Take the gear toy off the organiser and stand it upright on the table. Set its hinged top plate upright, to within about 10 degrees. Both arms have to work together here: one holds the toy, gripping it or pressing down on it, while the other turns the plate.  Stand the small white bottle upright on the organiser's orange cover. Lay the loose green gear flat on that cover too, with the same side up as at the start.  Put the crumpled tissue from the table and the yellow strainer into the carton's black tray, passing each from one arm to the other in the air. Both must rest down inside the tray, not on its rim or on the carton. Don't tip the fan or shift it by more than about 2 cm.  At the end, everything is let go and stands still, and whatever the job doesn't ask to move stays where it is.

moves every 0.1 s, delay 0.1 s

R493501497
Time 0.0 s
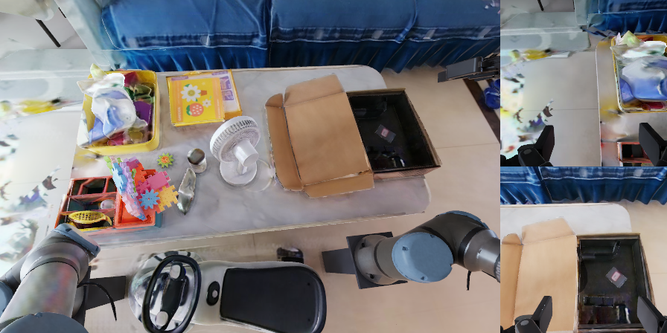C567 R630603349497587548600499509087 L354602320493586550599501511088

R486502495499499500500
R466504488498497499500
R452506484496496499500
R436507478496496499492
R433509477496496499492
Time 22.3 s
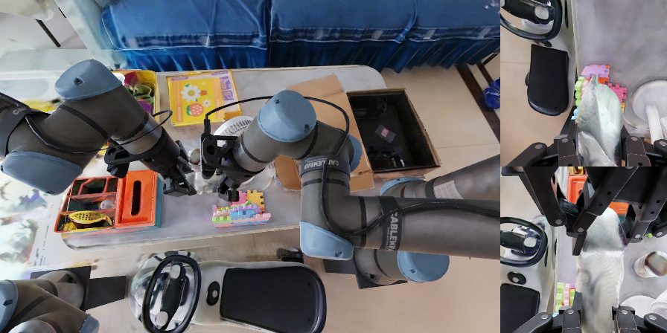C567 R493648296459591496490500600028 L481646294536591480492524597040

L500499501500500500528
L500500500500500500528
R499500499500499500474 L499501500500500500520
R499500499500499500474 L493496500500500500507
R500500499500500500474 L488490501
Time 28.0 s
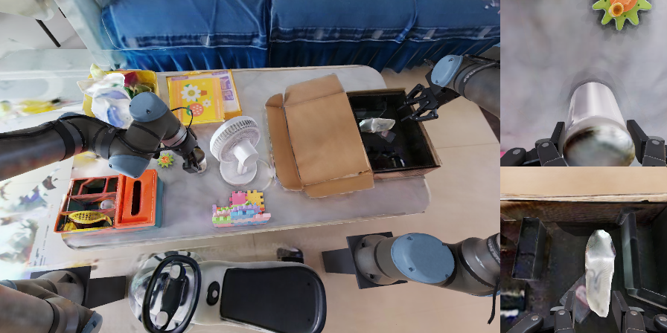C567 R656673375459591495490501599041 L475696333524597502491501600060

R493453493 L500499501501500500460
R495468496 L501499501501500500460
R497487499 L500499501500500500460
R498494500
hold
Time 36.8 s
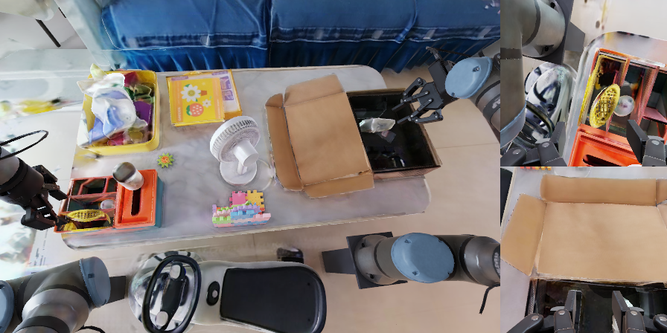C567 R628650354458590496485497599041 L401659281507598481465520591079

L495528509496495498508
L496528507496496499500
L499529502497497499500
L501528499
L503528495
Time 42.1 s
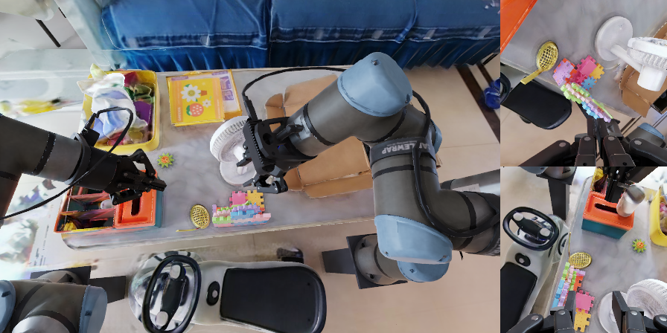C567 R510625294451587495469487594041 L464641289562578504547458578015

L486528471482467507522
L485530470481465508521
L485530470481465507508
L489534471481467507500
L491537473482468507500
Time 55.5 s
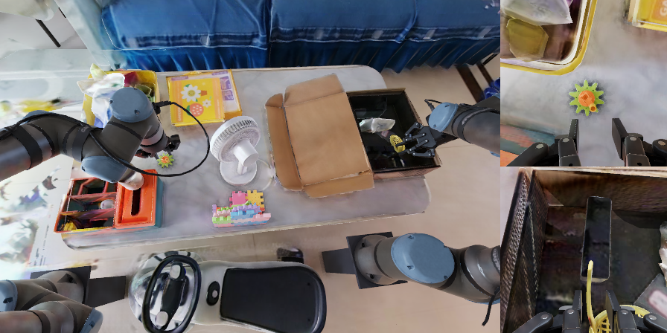C567 R659695349455589498487496599028 L447691334495599513594501535038

R507465501 L498535505
R511451502 L498527504
R509435502500500500517 L499512502500500499461
R505430501500500500517 L499504501500500499461
R501431501500500500531 L500499501500500499464
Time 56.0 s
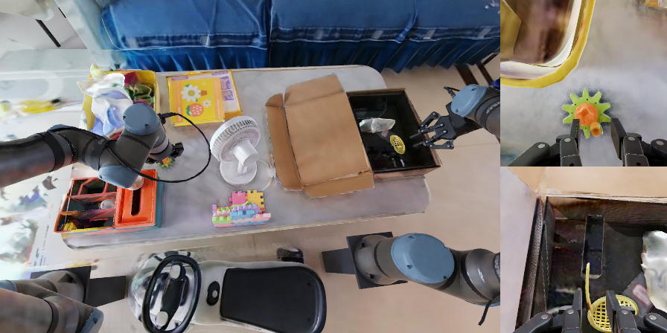C567 R662676349454589497487497599034 L447702336495599513594500535028

R500437500501500500519 L500499501500500500480
R500456501501500500514 L500499501500500500490
R500469501 L500499501500500500490
R500487501 L500499501500500500490
R500493500
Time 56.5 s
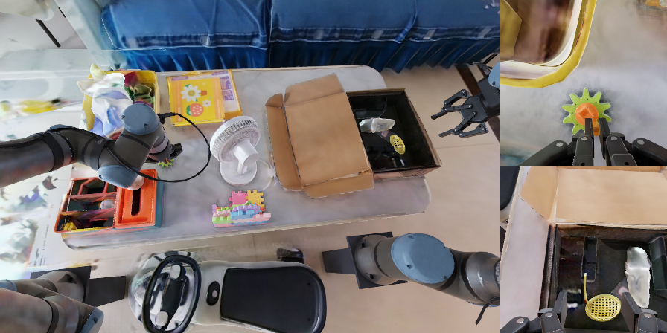C567 R662654349454589498487496599060 L447702335495599512594500535010

hold
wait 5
L502492501
L503485501
L508463499
L512448496
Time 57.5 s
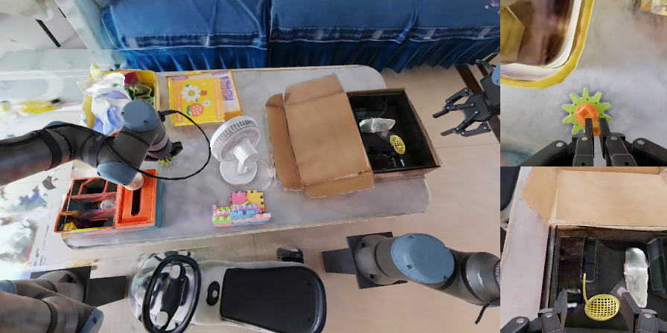C567 R662654349454589498487496599060 L448697336495599512594501535010

L517433489
L518432483
L517445464
L515462448
L512483431
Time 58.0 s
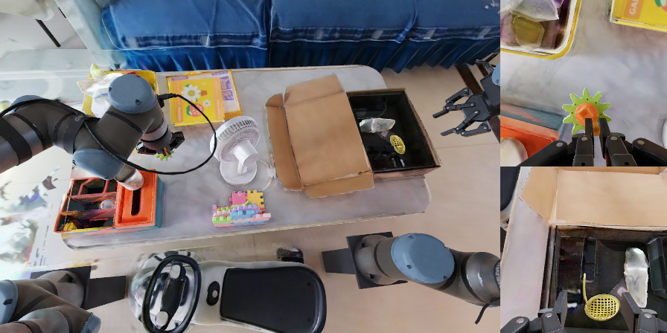C567 R662654349454589498487496599060 L455670324495599512594500535010

L510494426
L496501426
L483501430
L460500446
L447500459
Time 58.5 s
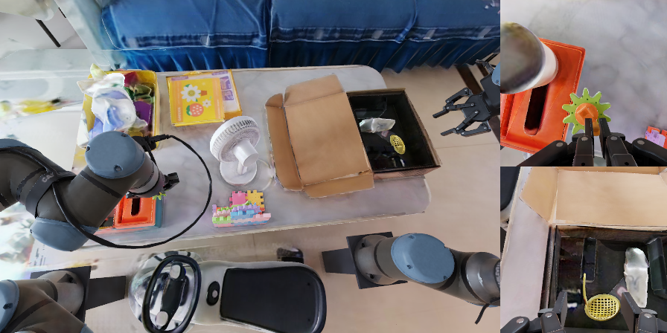C567 R662654349454589498487496599060 L451669292495599513594500534010

L452509476
L467517483
L485520493
L493516497
L500509499
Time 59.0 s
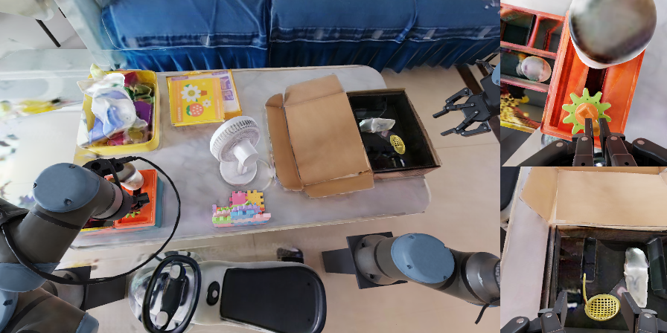C567 R662654349454589498487496599060 L436674285495599513594500535010

L500504499
hold
hold
L500500499500500500524
L500500499500500500524
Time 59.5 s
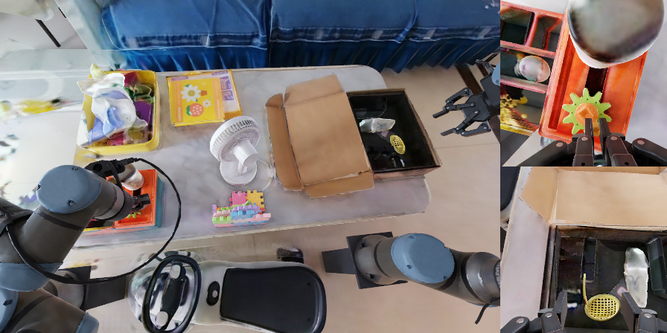C567 R662654349454589498487496599060 L436675285495599513594500535010

L500500499500500500524
L500501499500500500513
L500493499
L500485500
L500463500
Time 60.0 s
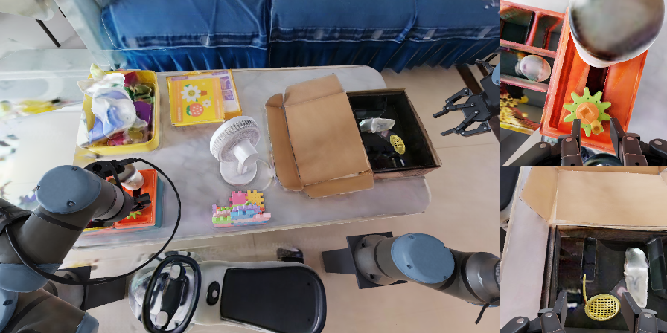C567 R662654349454589498487496599060 L436673285495599512594500535034

L500448500
L500436500501500500538
L500437501500500500538
L500452500500500500540
L500468500500500499539
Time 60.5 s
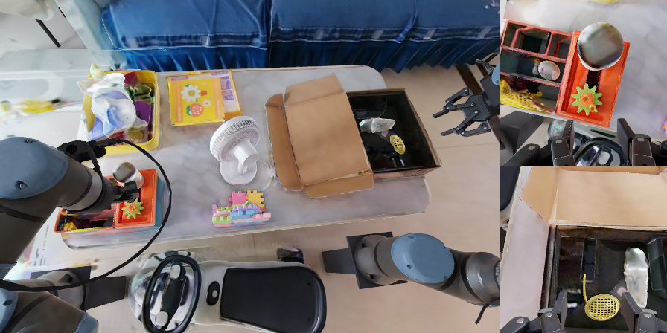C567 R662654349454589498487496599060 L436648285495599512594500535062

L500487500501500500525
L500494501500500500513
hold
hold
hold
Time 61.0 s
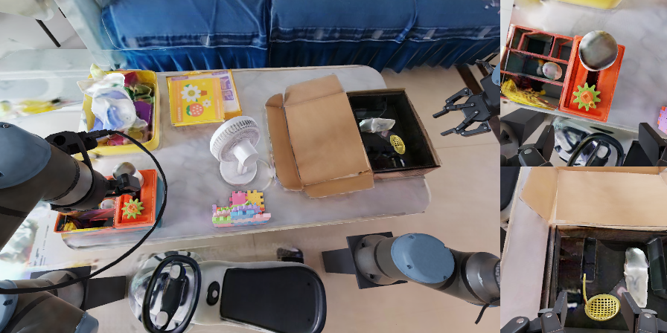C567 R662654349454589498487496599060 L436644285495599513594500535087

hold
hold
hold
hold
hold
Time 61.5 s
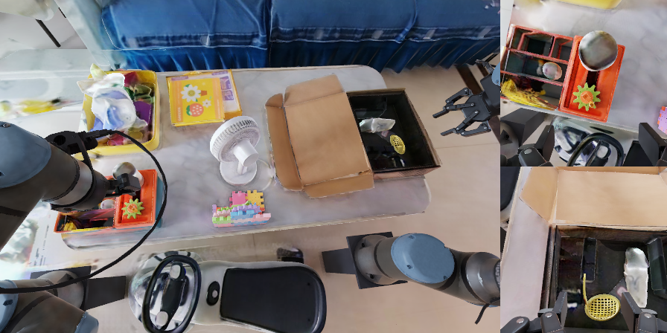C567 R662654349454589498487496599060 L436644285495599512594500535087

hold
hold
hold
hold
hold
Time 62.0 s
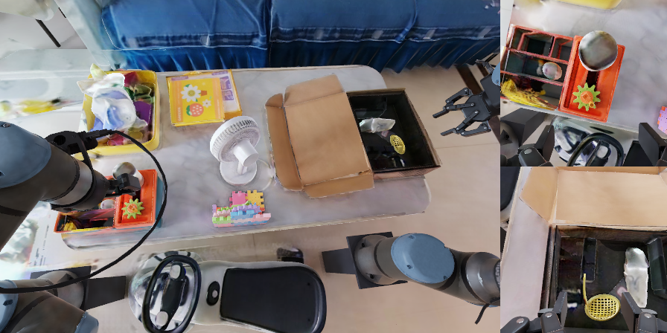C567 R662654349454589498487496599060 L436644285495599512594500535087

hold
hold
hold
hold
hold
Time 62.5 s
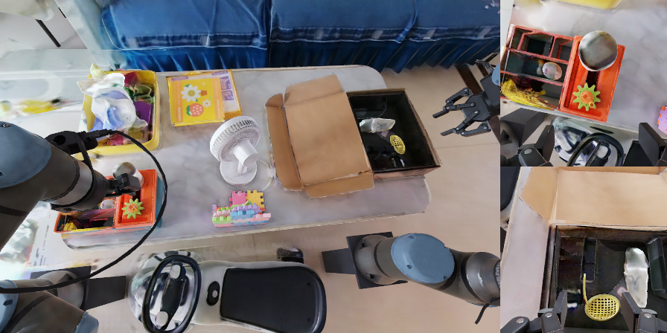C567 R662654349454589498487496599060 L436644285495599512594500535087

done
